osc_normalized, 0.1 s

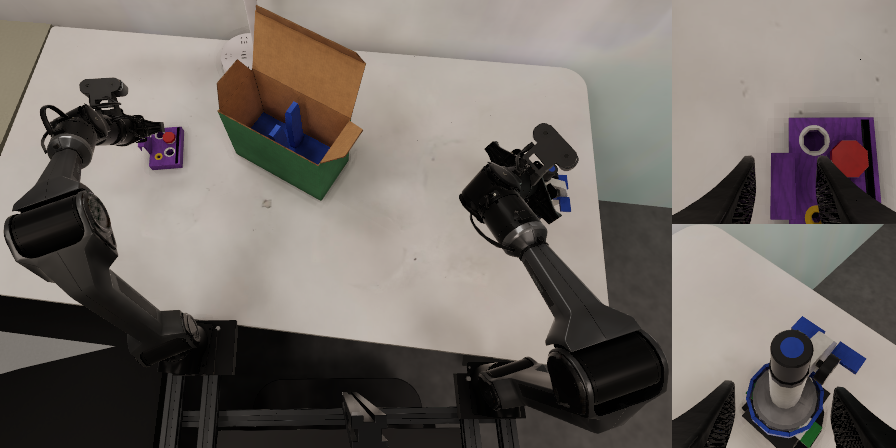R 350 -314 208, 48 -59 -64, -78 -63 0, 51. L 430 497 92, 53 12 -84, 20 -98 -1, 31. Camera -23 2 878, 34 4 -94, 12 -99 0

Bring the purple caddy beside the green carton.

[0.000, 0.000, 0.000, 0.000, 0.000, 0.000, -0.05, 0.006, 0.006, -0.039, 0.000, 0.000, 0.000, 0.39]
